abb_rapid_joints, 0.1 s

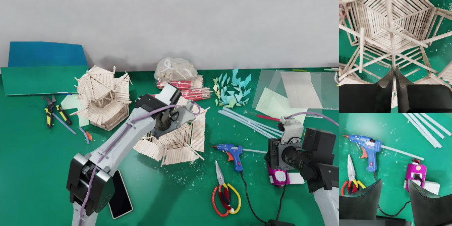R joints -11 61 50 -45 -11 -15, 253 -337 151, 57 8 -81, 12 -99 -1, 50. L joints -35 124 112 -66 6 33, 361 57 112, 11 -21 -97, -93 -36 -3, 5. Camera 67 39 889, 44 -3 -90, -3 -100 1
T_ROB_R: MoveAbsJ [-11.4,61.3,50.0,-44.6,-11.1,-15.0], vmax, fine, tool0;
T_ROB_R: g_MoveTo 50.3;
T_ROB_L: MoveAbsJ [-35.4,123.5,111.7,-66.0,6.0,33.3], vmax, fine, tool0;
T_ROB_L: g_MoveTo 4.6;

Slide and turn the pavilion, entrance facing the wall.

T_ROB_R: g_MoveTo 50.6;
T_ROB_L: MoveAbsJ [-36.7,118.8,106.8,-63.6,5.3,28.1], vmax, fine, tool0;
T_ROB_L: g_MoveTo 0.0;
